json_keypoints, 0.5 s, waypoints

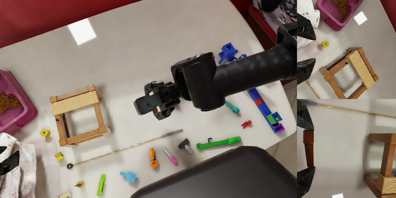R 339 -39 130, 15 32 -94, 98 7 18, 74. L 317 430 241, 41 -29 -86, -57 -82 0, 40. Camera 168 29 942, 23 -8 -97, -33 -94 0
{"right": {"points": [321.0, -77.0, 242.6, 292.8, -42.3, 121.8, 384.8, -35.7, 138.6]}, "left": {"points": [267.3, 464.5, 344.4, 299.4, 404.8, 240.9, 334.1, 454.2, 240.8]}}

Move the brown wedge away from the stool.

{"right": {"points": [373.4, -141.7, 252.7, 384.4, -161.9, 132.0, 429.2, -136.8, 143.4]}, "left": {"points": [267.3, 464.2, 344.2, 299.5, 404.7, 240.7, 334.2, 454.0, 240.6]}}
